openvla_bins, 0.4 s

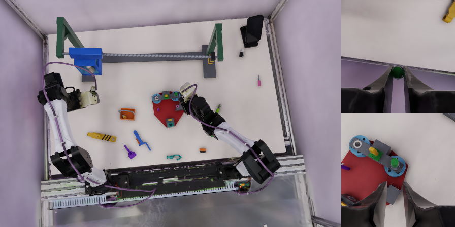R 54 -65 1326, -55 -55 63, 78 -61 14, 25. L -422 -29 1250, 13 10 99, 25 96 -13, 14. Camera 1391, 1 -19 -98

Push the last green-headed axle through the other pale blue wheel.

128 128 128 128 128 128 72 162 122 121 136 156 119 0
